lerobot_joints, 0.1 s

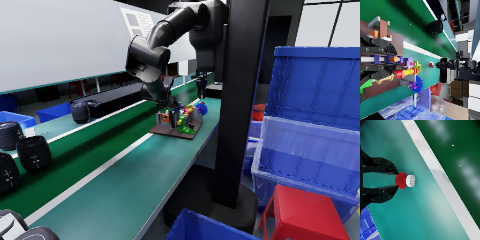R joints 5 -91 44 -99 -133 31 -29, 166 -474 92, -10 6 -99, -50 -87 0, 28. L joints -11 69 -73 -118 18 -7 -14, 167 45 166, 9 -86 -50, -99 -10 -1, 20. Camera -341 1039 533, 40 -83 -38, -90 -43 0
{"right_j1.pos": 5.1, "right_j2.pos": -90.6, "right_j3.pos": 44.1, "right_j4.pos": -99.4, "right_j5.pos": -132.8, "right_j6.pos": 30.6, "right_j7.pos": -28.7, "right_grip.pos": 26, "left_j1.pos": -10.6, "left_j2.pos": 68.7, "left_j3.pos": -72.7, "left_j4.pos": -118.3, "left_j5.pos": 17.7, "left_j6.pos": -6.6, "left_j7.pos": -13.8, "left_grip.pos": 19}

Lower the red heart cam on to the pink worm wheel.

{"right_j1.pos": 5.0, "right_j2.pos": -90.0, "right_j3.pos": 43.9, "right_j4.pos": -98.5, "right_j5.pos": -132.9, "right_j6.pos": 31.1, "right_j7.pos": -28.9, "right_grip.pos": 27, "left_j1.pos": -10.6, "left_j2.pos": 68.7, "left_j3.pos": -72.7, "left_j4.pos": -118.3, "left_j5.pos": 17.7, "left_j6.pos": -6.6, "left_j7.pos": -13.8, "left_grip.pos": 0}
